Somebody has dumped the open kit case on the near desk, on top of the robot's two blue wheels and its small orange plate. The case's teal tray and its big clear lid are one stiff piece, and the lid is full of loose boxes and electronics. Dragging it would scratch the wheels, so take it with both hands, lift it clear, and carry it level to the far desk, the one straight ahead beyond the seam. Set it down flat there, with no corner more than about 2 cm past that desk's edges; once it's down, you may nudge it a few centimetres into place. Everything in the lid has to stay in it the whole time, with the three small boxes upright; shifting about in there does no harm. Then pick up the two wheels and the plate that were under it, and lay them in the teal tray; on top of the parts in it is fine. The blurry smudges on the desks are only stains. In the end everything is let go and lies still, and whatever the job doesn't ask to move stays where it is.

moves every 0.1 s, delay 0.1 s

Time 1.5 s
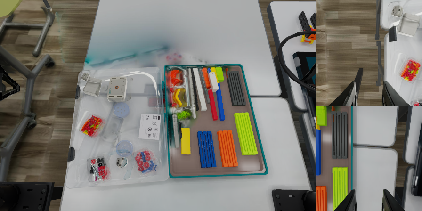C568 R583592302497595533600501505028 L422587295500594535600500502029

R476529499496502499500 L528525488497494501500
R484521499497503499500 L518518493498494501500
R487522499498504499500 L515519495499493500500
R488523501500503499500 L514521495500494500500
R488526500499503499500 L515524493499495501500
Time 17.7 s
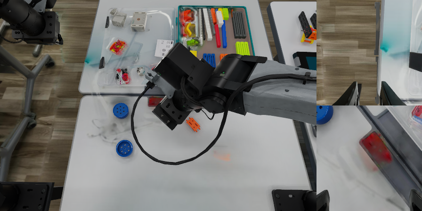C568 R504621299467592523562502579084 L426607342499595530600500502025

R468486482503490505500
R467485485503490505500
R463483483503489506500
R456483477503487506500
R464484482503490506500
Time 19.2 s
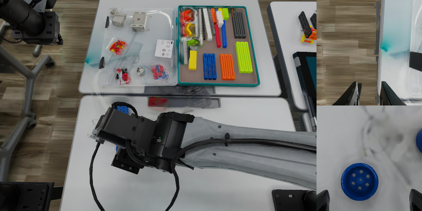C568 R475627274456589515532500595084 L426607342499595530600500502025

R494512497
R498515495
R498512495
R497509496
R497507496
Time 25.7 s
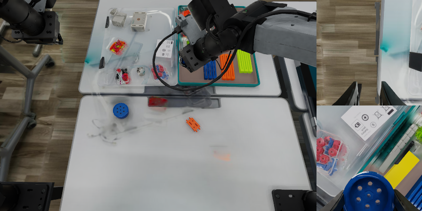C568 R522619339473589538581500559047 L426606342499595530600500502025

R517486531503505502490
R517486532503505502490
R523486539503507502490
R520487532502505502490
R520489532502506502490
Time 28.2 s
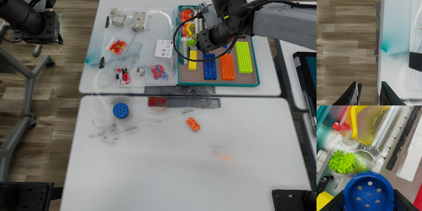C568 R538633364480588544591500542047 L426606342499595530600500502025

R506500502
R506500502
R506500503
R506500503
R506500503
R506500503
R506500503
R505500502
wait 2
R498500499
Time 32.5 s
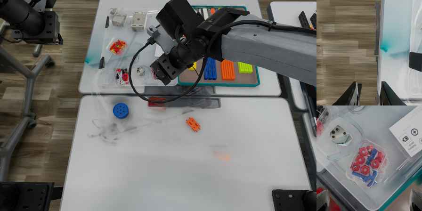C568 R502621330468589531570500571084 L426606342499595530600500502025

R465482474503493503500
R463482474503493503500
R461483475503493504500
R461487475502493503500
R463492475501493502500
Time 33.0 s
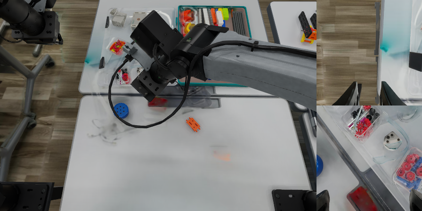C568 R489619317462588528560500580084 L426606342499595530600500502025

R463493475501493502500
R462492474502493502500
R462491474502492502500
R465501476501493502500
R470511480501494502500
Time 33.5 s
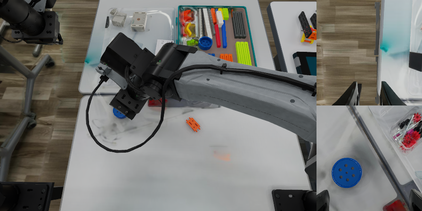C568 R475620305459588523550500587084 L426606342499595530600500502025

R479510488501496502500
R485512494
R490511498
R494515498
R499521495
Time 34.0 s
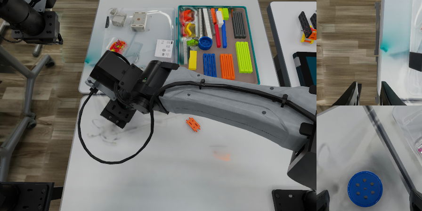C568 R468626302455587523546500589084 L426606342499595530600500502025

R500521495
R500517495
R499513495
R499512495
R499512495
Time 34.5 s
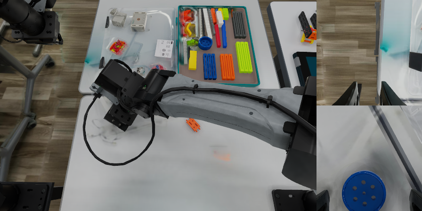C568 R469632302456587523546500589084 L426606342499595530600500502025

R499512495
R499511495
R499508495
R499505495
R498504496
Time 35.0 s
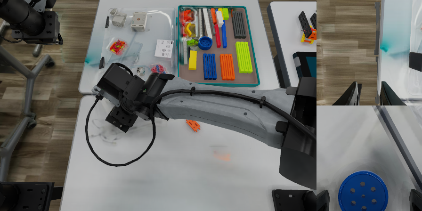C568 R469635302456587522546500589084 L426606342499595530600500502025

R498503496
R498503496
R498502496
R498502496
R498502496
R498502496
R498501497
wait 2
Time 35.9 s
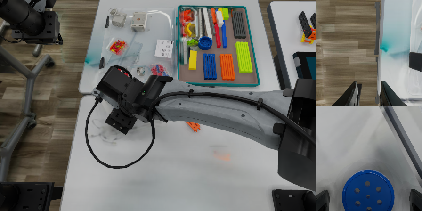C568 R468636301457587522546500589084 L426606342499595530600500502025

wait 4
R500499501
R500499501
hold
hold
R500499501500501500460
R500499501500501500460
R499499501500501500460
R499499501501501500460
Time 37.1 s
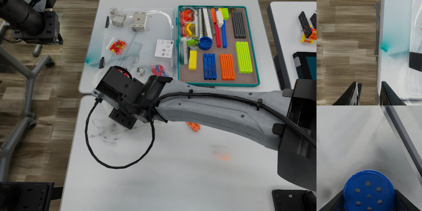C568 R468636301457587522546501589048 L426606342499595530600500502025

R499499501501500500460
R500499501500500500460
hold
R497486502
R496474503
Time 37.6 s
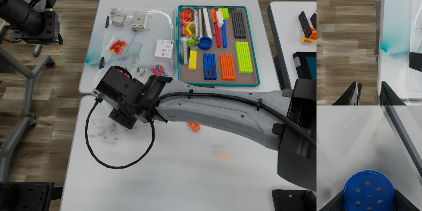C568 R469636300457588522546501589048 L426606342499595530600500502025

R492452506
R487433510502500503490
R500441517503504505490
R515458522504507505490
R530473521502509502490
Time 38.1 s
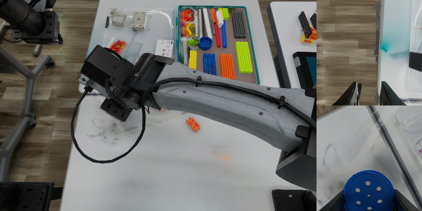C568 R468622301459589521546501589048 L426606342499595530600500502025

R539473527502511503490
R542469530504512505490
R544471529504512504490
R531475520503509503490
R531479520503509503490
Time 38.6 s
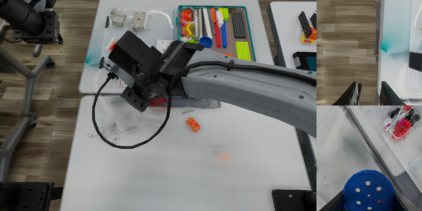C568 R482621308462589524556501583048 L426606342499595530600500502025

R535481521504510503490
R544481524503511502490
R533477522504509503490
R533477522504509503490
R535479520504509503490
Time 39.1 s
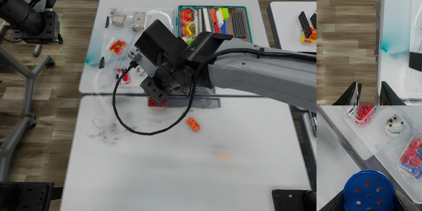C568 R494620315465589528564502577048 L426606342499595530600500502025

R544481523504511502490
R533481520504509503490
R533480519504509502490
R536482519504509502490
R544482522504511502490
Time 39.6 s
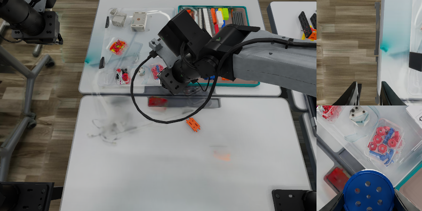C568 R506620320468589531572501570048 L426606342499595530600500502025

R534482519504509502490
R533481518504508502490
R536483518504509502490
R544484522504510502490
R534483518504508502490
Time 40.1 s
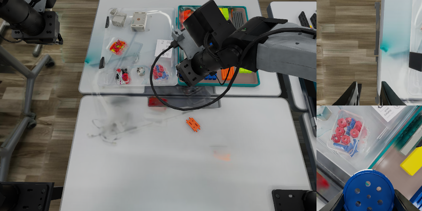C568 R520619327472589535579501561048 L426606342499595530600500502025

R533483516504507502490
R535484516504507502490
R543484520504509501490
R533483516504507501490
R532483515504506501490
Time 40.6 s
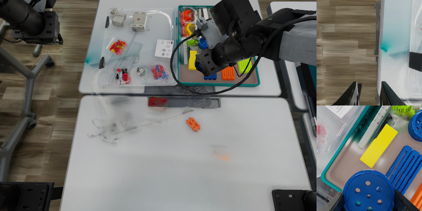C568 R534619334476589539586501550048 L426606342499595530600500502025

R535485515504506501490
R544485518504508501490
R533485513504506501490
R531488513504506501490
R533491514504506501490
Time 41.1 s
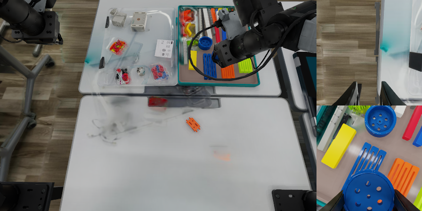C568 R547619341481589541591501541048 L426606342499595530600500502025

R534492514504507501490
R528501510503504501490
R518510506503501500490
R512508501
R509512499
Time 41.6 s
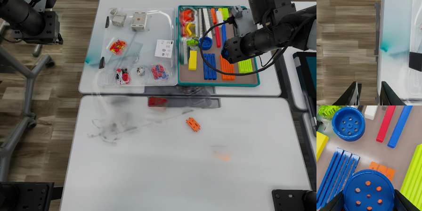C568 R555622345483587545594500534048 L426606342499595530600500502025

R507515500
R506518499
R507518497
R507515498
R507511499
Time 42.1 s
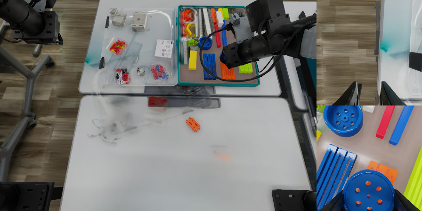C568 R556627345483587546594500534048 L426606342499595530600500502025

R507510499
R507511499
R507511499
R507511499
R507508498
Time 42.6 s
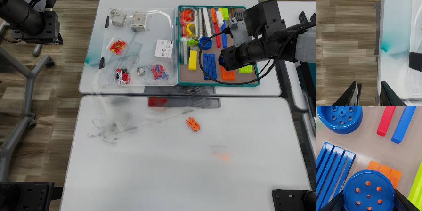C568 R556631345483587546594500535048 L426606342499595530600500502025

R507505499
R506503499
R506502500
R506502500
R506502500
R506502500
R506502500
R505501499
R504501499
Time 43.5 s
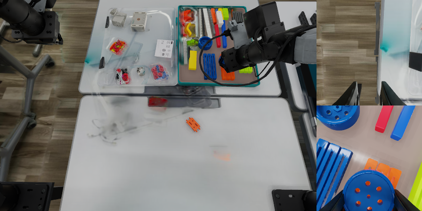C568 R557632345483587546594500535048 L426606342499595530600500502025

hold
hold
hold
R501499500500500501521
R501499500500500500521
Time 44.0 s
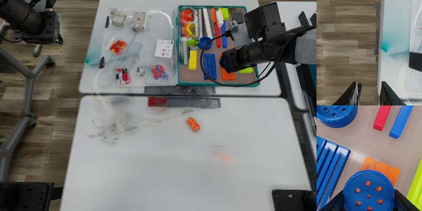C568 R557633345483587545594500535049 L426606342499595530600500502025

R500499500500500500518
hold
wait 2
R500486499
R500473498
R498450496
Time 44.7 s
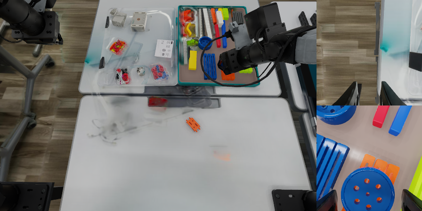C568 R558634344484589543594500535068 L426606342499595530600500502025

R494426500505500502500
R490429510510500504491
R482445501511498504491
R478467483507496503500
R474478470503494501500
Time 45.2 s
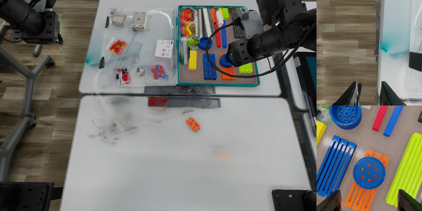C568 R557619341483589543593500536059 L426606342499595530600500502025

R474485463502495501500
R475490462502496501500
R476494461502496501500
R484492475503499501500
R484491477503499501500
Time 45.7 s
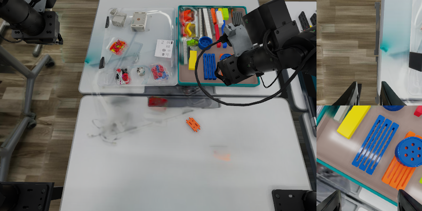C568 R546617325478589540589501546059 L426606342499595530600500502025

R482491474504499501500
R477493466503497501500
R484491477503499501500
R485492478504500501500
R483493474504500501500
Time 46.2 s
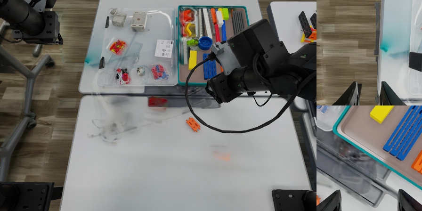C568 R539618314475589539585501552059 L426606342499595530600500502025

R478494465503498501500
R485492478503500502500
R486492479504500502500
R483494475504499501500
R478496466503497501500
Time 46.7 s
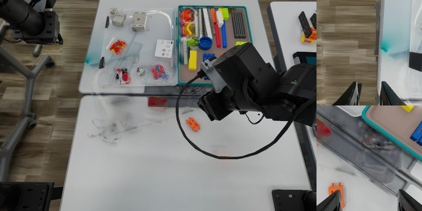C568 R532620303473589537582501557059 L426606342499595530600500502025

R485494477503500502500
R489503483503501502500
R489511484504501502500
R491512485503501501500
R497518490
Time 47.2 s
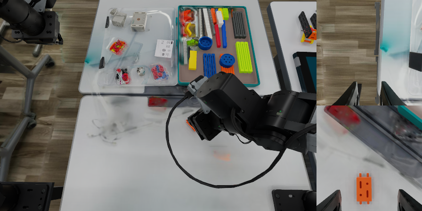C568 R525623292469588537578501562059 L426606342499595530600500502025

R500521498502503499500
R502524498501503498500
R502520497501502498500
R501515498
R501511498
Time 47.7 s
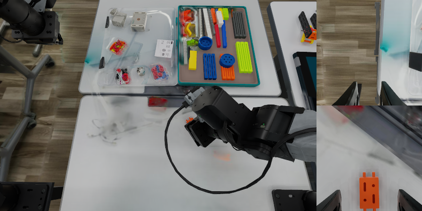C568 R524631291469588537579501561059 L426606342499595530600500502025

R501510499
R500509499
R500509499
R500509499
R501508498
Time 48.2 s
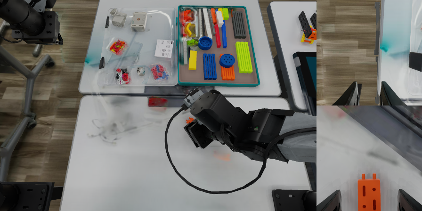C568 R524635291469587537579501561059 L426606342499595530600500502025

R501505498
R501503499
R499501499
hold
hold
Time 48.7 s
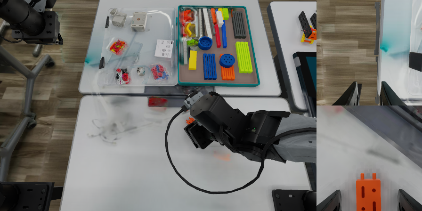C568 R524637291470588537579501561059 L426606342499595530600500502025

hold
R500500499501502499460
R500500500501502500460
R501499501501501500463
R500499500501501500478
R500500500501501500479
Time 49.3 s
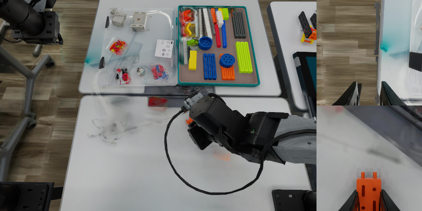C568 R524637291470587538580501561022 L426606342499595530600500502025

R500499500501501500479
R501500500500500500479
R499488501
R497477502
R493456510
R487438518502500503490
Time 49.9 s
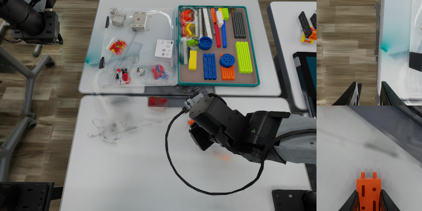C568 R526637290475590536580498560022 L426606342499595530600500502025

R486440534505501507490
R493453545506502508490
R505471544503502505490
R508481542501501503490
R507485543501500503490
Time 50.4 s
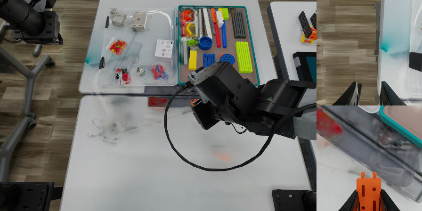C568 R527623302475588540583499556022 L426606342499595530600500502025

R508489541501500502490
R508489542
R507488544501499502490
R508488544501499503490
R509488543501500503490
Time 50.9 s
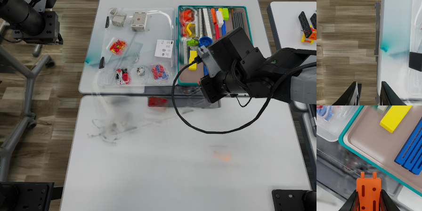C568 R533623319477588541586499551022 L426606342499595530600500502025

R509489543
R508488543502499502490
R508496540502499502490
R506501535501499502490
R503501526
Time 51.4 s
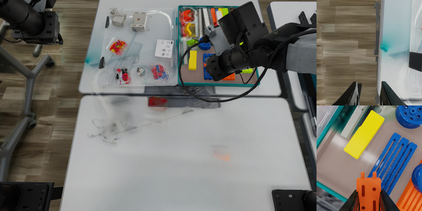C568 R539624334479589541588499548022 L426606342499595530600500502025

R498502519502498503490
R495501515504498504490
R496504512503498503490
R499506507
R501509503
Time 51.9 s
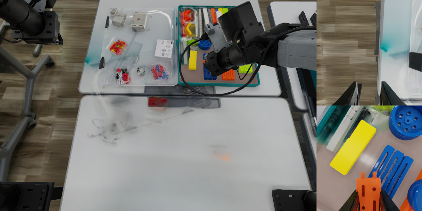C568 R539628339477587543588499548022 L426606342499595530600500502025

R502509502
R502510501
R503512500
R503512500
R503510500
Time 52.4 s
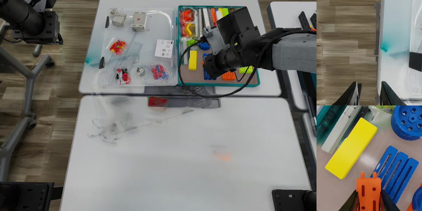C568 R539631340477587544588499548022 L426606342499595530600500502025

R503507500
R503504501
R502502501
R502502501
R502502501
R502502501
R502502501
R502502501
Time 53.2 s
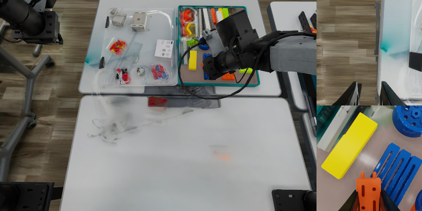C568 R539633340477587543588499548022 L426606342499595530600500502025

R502501501
hold
hold
hold
hold
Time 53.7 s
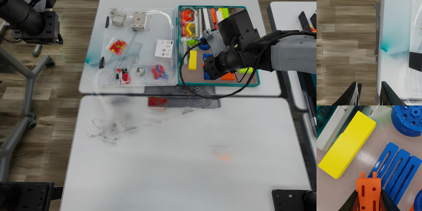C568 R540634340476587542587500549022 L426606342499595530600500502025

R500500500500500500521
R500500500500500500521
R500500500500500500517
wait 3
R499488502499500499500
R499476503497500499500
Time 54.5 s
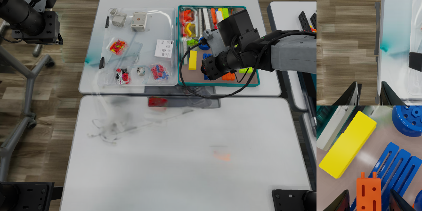C568 R540634339476588542587500549042 L426606342499595530600500502025

R502454509496502498500
R504435517497503499500
R516429522499506500500
R528434522499509500500
R531448516499509499500
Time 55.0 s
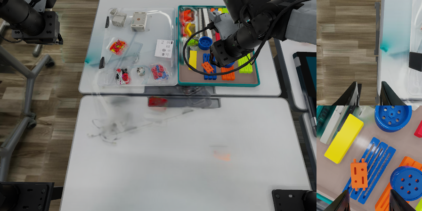C568 R546619340484594530589501545042 L426606342499595530600500502025

R525456515501507500500
R511470510502504500500
R503480508503502501500
R498487505503501500500
R498490504
